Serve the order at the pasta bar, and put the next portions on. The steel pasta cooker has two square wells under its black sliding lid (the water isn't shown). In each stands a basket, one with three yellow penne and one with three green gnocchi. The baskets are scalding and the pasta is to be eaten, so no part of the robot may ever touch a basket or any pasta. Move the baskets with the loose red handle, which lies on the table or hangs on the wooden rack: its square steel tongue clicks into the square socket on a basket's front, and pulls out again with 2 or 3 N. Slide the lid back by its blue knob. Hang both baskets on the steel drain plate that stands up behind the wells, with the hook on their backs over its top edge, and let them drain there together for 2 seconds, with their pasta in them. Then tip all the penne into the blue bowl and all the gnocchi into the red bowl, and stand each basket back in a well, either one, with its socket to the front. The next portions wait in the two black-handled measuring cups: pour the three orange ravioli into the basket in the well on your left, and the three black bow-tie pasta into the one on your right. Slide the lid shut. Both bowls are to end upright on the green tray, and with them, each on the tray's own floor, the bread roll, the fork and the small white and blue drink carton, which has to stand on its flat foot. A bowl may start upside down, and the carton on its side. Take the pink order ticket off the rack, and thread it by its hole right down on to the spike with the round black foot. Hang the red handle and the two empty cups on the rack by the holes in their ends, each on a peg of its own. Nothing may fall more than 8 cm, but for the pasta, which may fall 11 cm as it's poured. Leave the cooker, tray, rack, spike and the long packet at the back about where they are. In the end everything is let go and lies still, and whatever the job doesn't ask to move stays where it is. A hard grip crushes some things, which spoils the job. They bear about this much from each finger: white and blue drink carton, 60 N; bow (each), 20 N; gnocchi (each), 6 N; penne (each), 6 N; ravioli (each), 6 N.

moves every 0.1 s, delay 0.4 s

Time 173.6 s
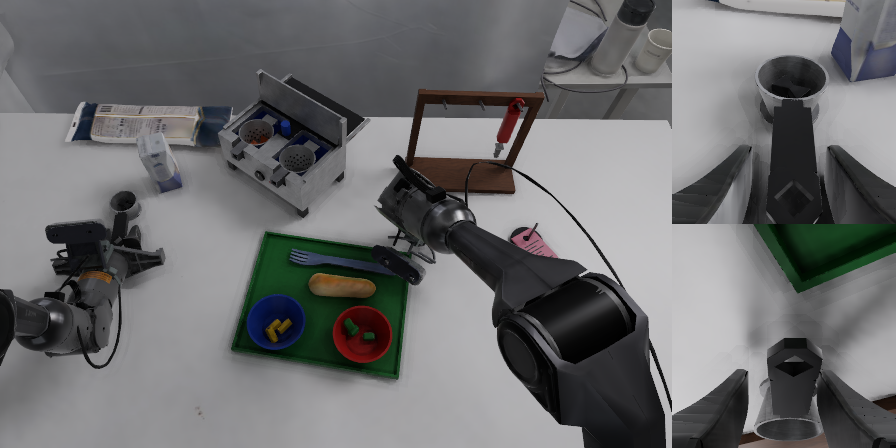C557 R542675362532587537423501564038 L414677361489542590599501512037

R500501501501500500463 L500493505503500500463
R500501501500500500463 L500496503501500500463
R499500501500500500479 L500498501501500500479
R499500500500500500481 L500499501500500500481
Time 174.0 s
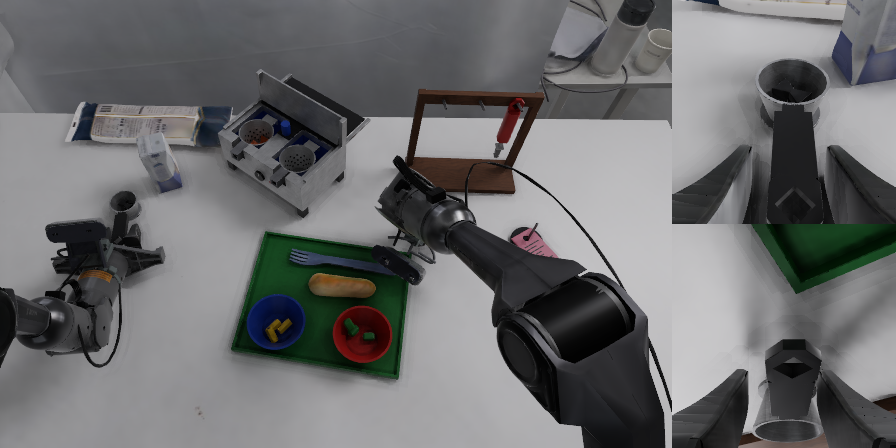C557 R542675362531587538423500563038 L413676362489541591599501512037

R500500500500500500481 L500499501500500500481
R500500500500500500481 L500499501500500500481
hold
hold
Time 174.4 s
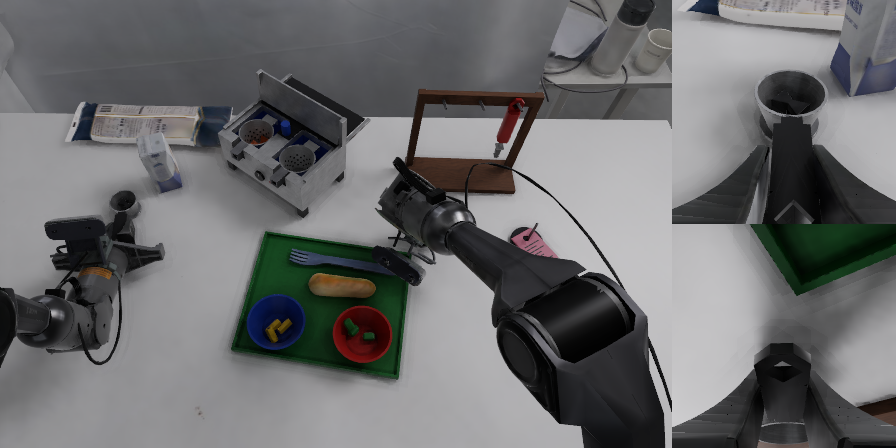C557 R542675363531587538423500563020 L413675363489539591599501512019

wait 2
R500498500 L500500499
R500496500 L500499499499500500490
R499489500501503502490 L502492497498500500490
R499482501503506504490 L504484496498501500490
R497475504507515511490 L515472491498504500490
R497469505511523516490 L527465486497508501490
R497470507515532522490 L545464483496513503490
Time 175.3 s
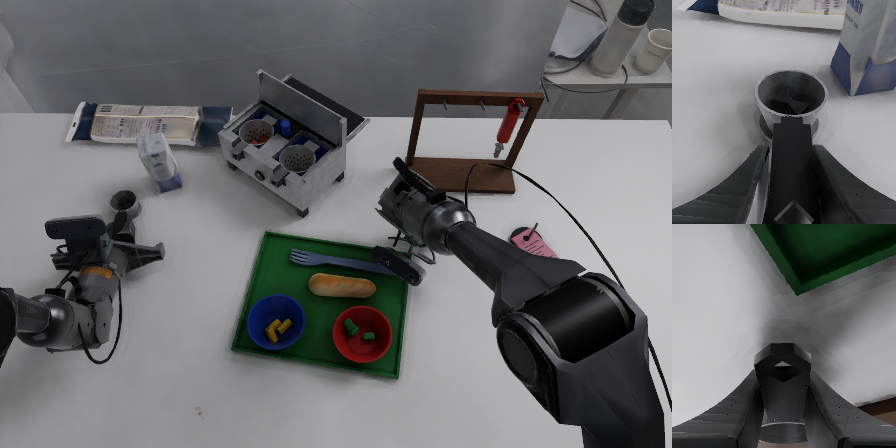C557 R542675363531587538423500563020 L413675363489541591599501512019

R497473508517536526490 L559466482494518505490
R497476509517539530490 L568469487493523509490
R496476511517540532490 L571472492491525513490
R495477511517540533490 L572473503491526518490
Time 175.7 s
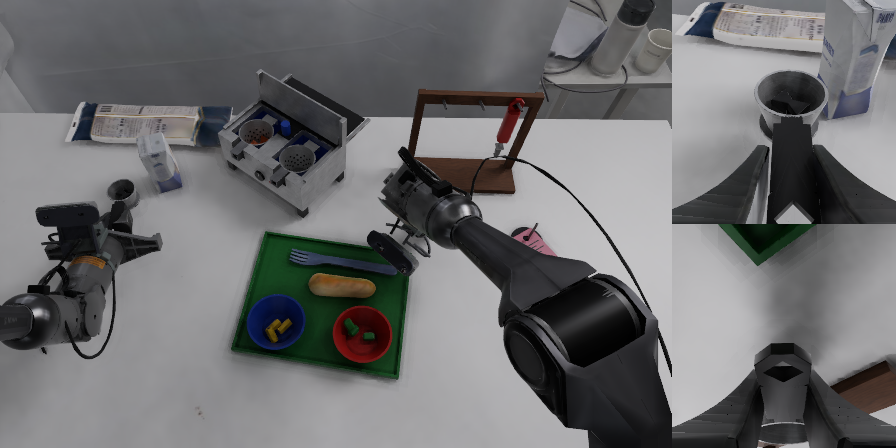C557 R541669365528587541438484576020 L419662361494541591600500506019

R495476511517539533490 L572472510490527522490
R495475511516539534490 L569471520491526525490
R496474511516539535490 L566471527492524526490
R497473511515539536490 L556477529495519523490
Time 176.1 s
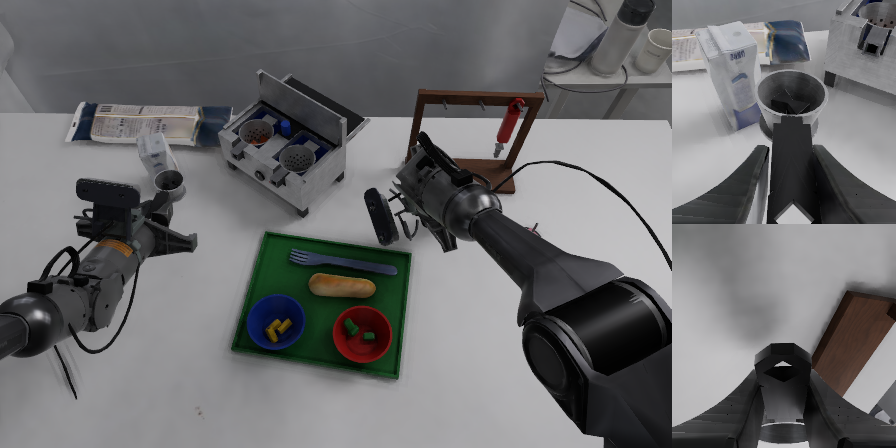C557 R541663368521586546486456589020 L442652359513550586597511479019

R498472511515538536490 L548483528497514519490
R499471511514538537490 L531492518497509513490
R499470511513537537490 L519499510498506509490
R500469511513536538490 L509503502498503505490
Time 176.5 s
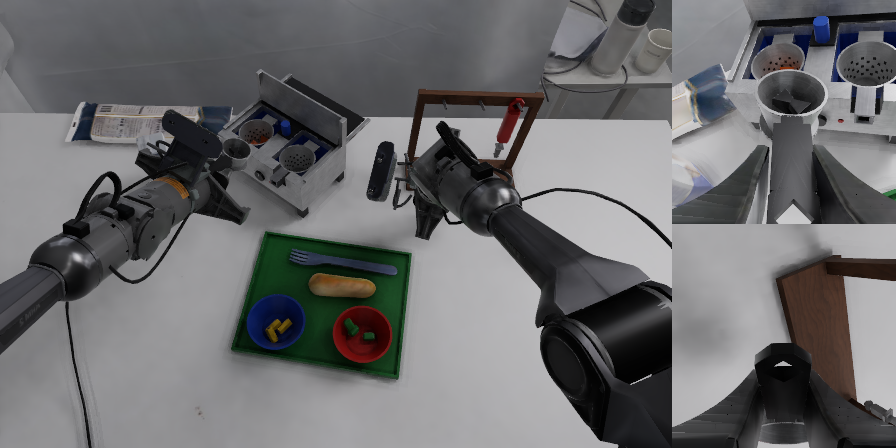C557 R541657372513584553541447574020 L464640370521560577582532452019

R501469510513535538490 L505504500499502503490
R502469510512532536490 L505503499
R502470510510529533490 L505501499
R501476513508522527490 L505501499
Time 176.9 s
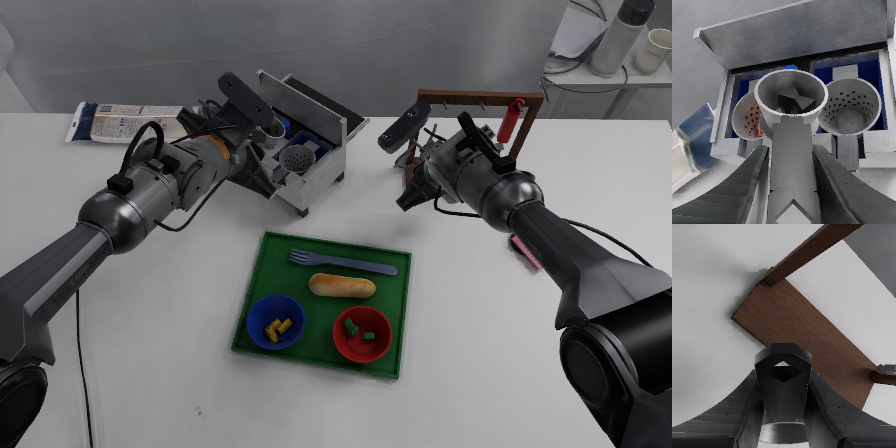C557 R541650375507580560584463540020 L471638375520564574574539446019

R501480517507517521490 L505501498
R500486520506510514490 L504501499
R499493521505505508490 L502501499
R498497516503502505490
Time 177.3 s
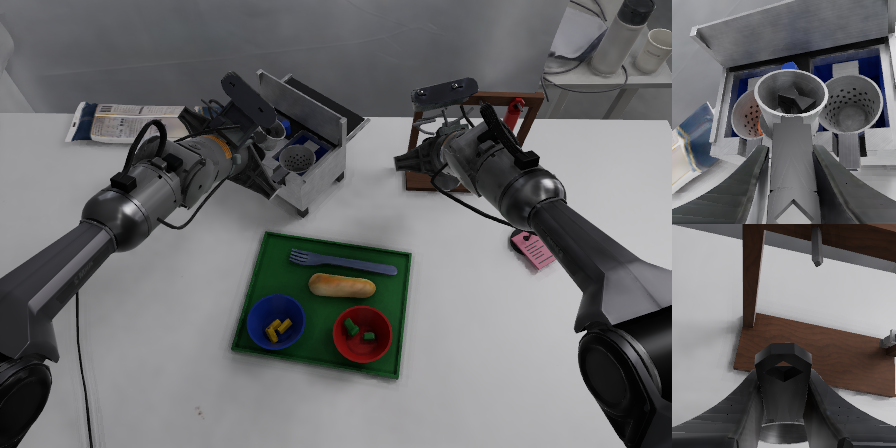C557 R543644378503575566600493504020 L471638375520565574574540445019

R497496511502501503490
R497493506502500503490
R498492504502500502490
R498492502
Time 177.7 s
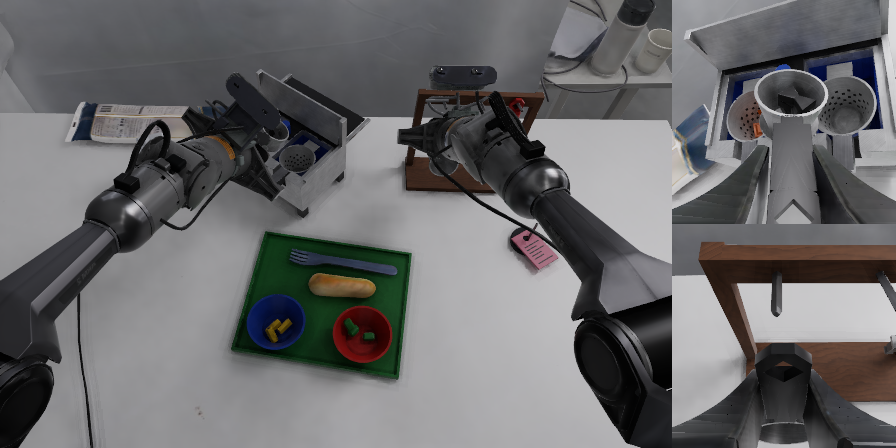C557 R544643384502573568600502495020 L472639375520565573573540445019

R498492502
R498493502
R498493502
R499494501
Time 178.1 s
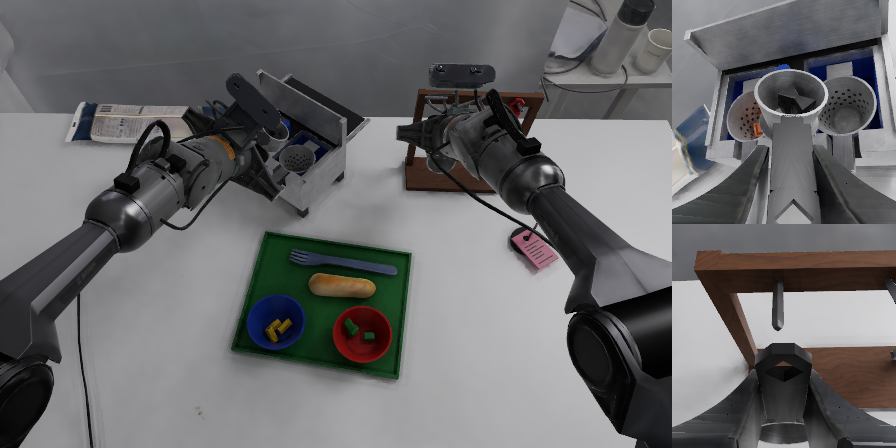C557 R543643385501573569600503495020 L472639375520565573573540445019

R499496500
R499497500
R500497500
R500497500
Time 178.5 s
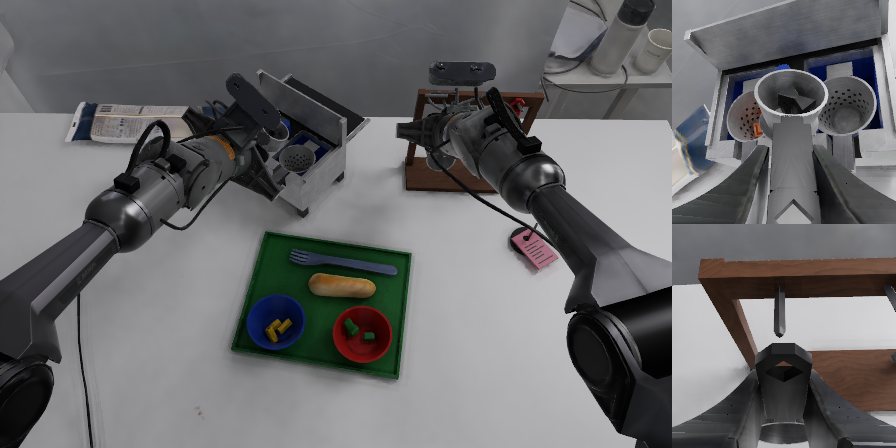C557 R543642386501572569600504495020 L472639375520565573573540445019

R500497500
R500497500
R500498500
hold
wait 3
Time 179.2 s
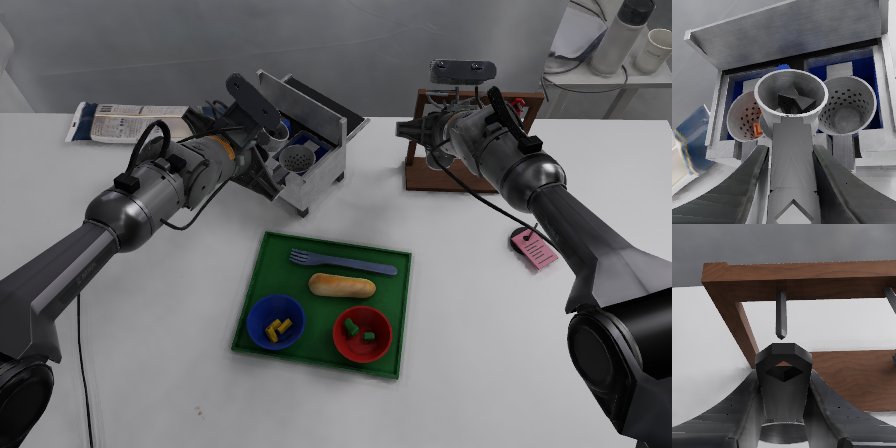C557 R543641386500572569600505495020 L472639375520565573573540445019

R500500501 L499502500499501503490
L497505499499502507490
R500501503 L496508500498505515490
R500502505 L496510502498508522490
R500504507500499499490 L498505506500511529490
R500507507 L500500508501512533490
R500509507 L504494509502512533490
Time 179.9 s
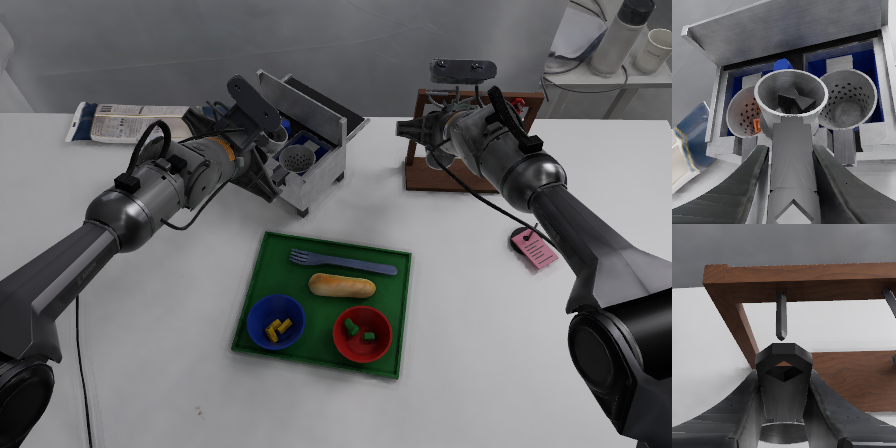C557 R543641386500572570600505495020 L471640375517567572569544443019

R501509507 L506490508503512532490
R501509507 L507491507504511530490
R501509506 L507493506505510528490
R501509505 L506495505506508526490
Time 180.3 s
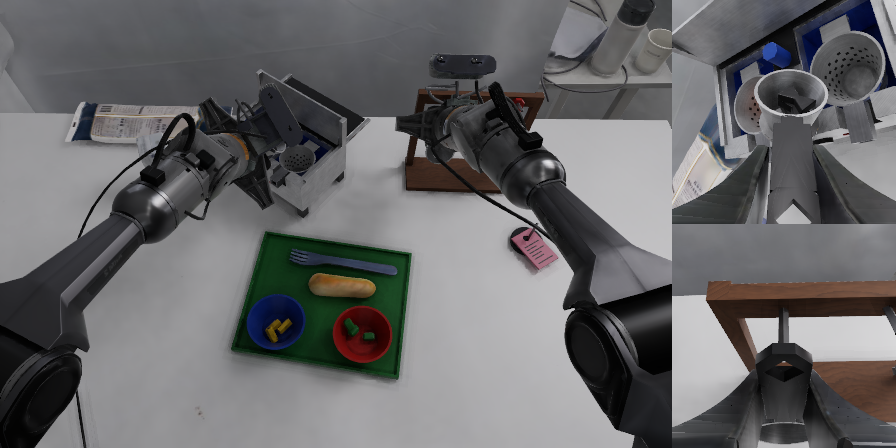C557 R543640388500571571600504496020 L471641377504571570541563434019

R501510504 L505496504506508525490
R501511502 L504496503506508525490
R502511501 L504495503507508525490
R502510499 L505494502508507524490
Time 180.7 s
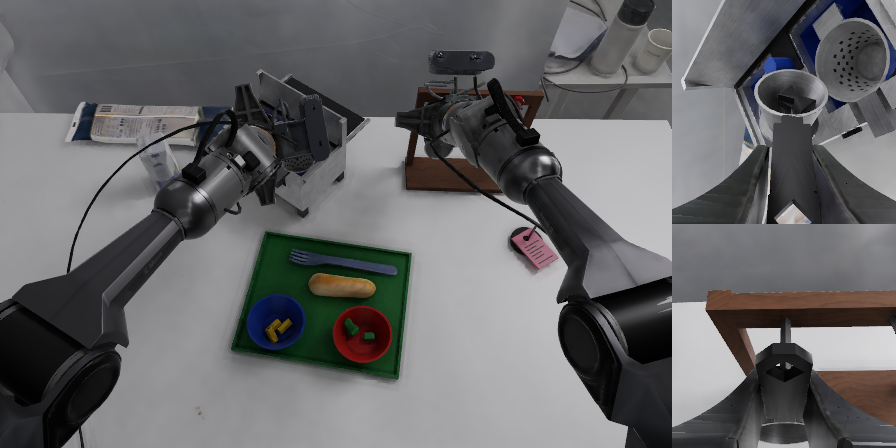C557 R542640391499570571600505496020 L475639379492567573510574433019

R502510499 L505494501508507524490
R502510499 L505498499508507523490
R502510499 L504502498507506523490
R502509499 L503505497506505519490
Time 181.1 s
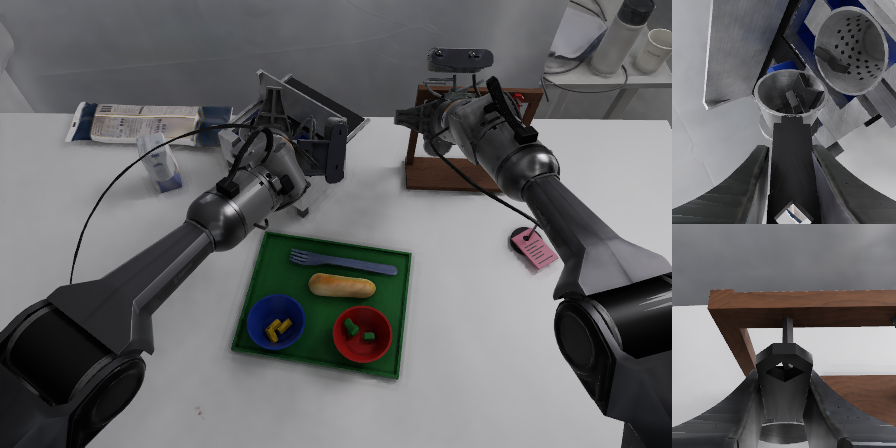C557 R542641392499570571600505496020 L477638380483558579482577439019

R500502500 L503506496505503515490
L501504497503501510490
L499503498502500506490
L497501499501499503490
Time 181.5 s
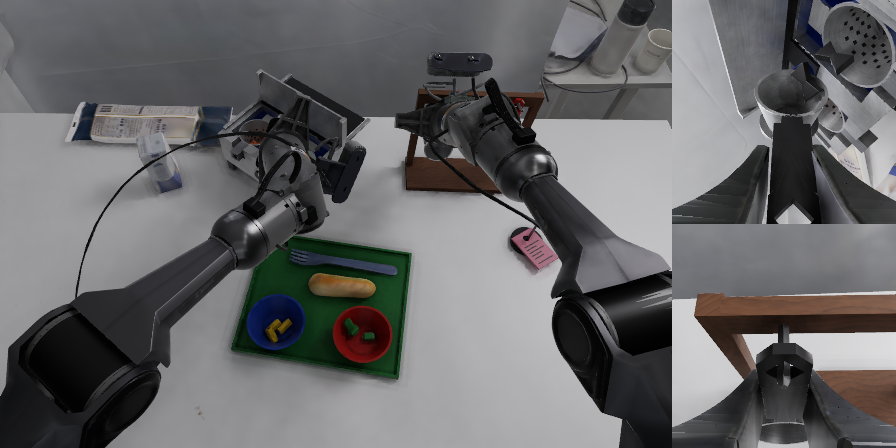C557 R543644391500572569600504496020 L481638379480547586457575449019

L495501499
L496500499
L496500499
L496500500
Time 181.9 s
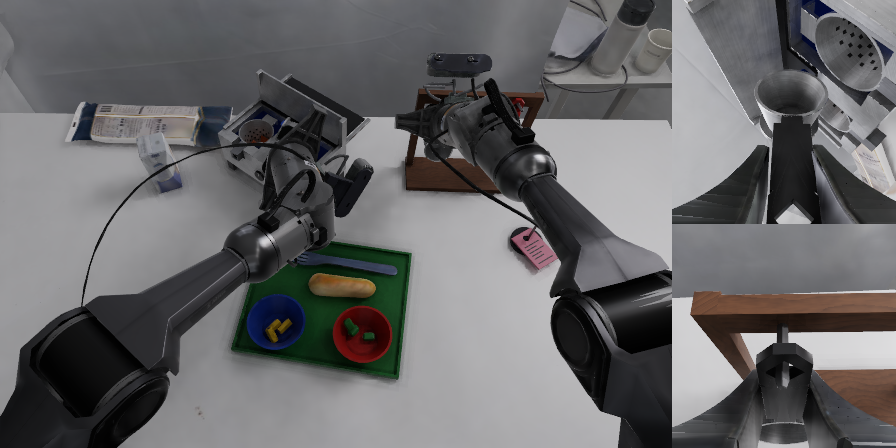C557 R543643391500572570600504496020 L482639379479544588449572452019

L497500500
hold
hold
hold
